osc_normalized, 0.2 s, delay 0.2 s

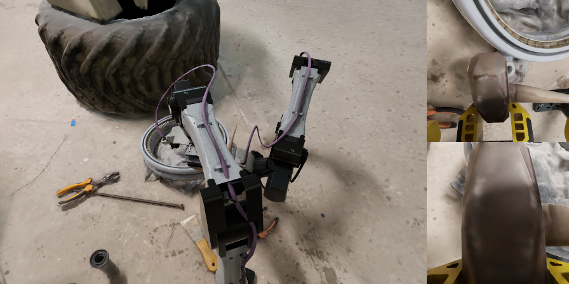R 124 -32 122, 83 1 -56, 21 -93 29, 41. L 197 1 220, -9 -30 -95, 18 -94 28, 80. Camera 8 420 799, 25 -60 -76, -92 -38 0

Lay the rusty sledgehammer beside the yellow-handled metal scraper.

[-0.002, -0.002, -0.001, 0.004, 0.000, -0.004, 1.00, 0.000, 0.000, 0.000, 0.000, 0.000, 0.000, -0.69]
